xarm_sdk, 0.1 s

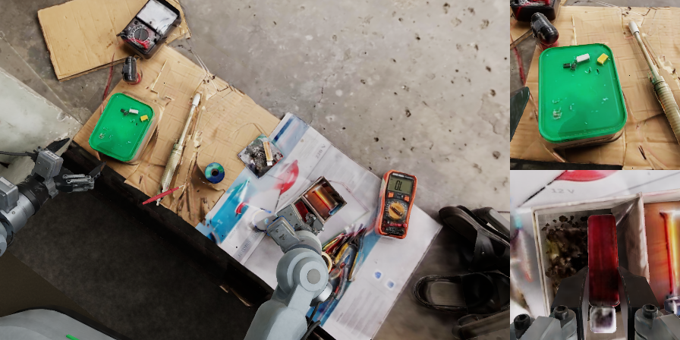R 496 -297 96, 45 4 -89, 79 -48 38, 19. L 418 224 232, 81 -10 -58, -13 -99 0, 101. Camera 361 -217 1198, 17 8 -98, 41 -91 0
right.set_servo_cartesian([495.7, -297.4, 96.3, 156.8, -14.6, 64.8])
right.set_gripper_position(160)
left.set_servo_cartesian([418.5, 223.6, 231.6, -179.9, -54.7, -7.5])
left.set_gripper_position(850)

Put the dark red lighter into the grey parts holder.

right.set_servo_cartesian([497.3, -296.6, 94.4, 156.9, -14.6, 64.8])
right.set_gripper_position(290)
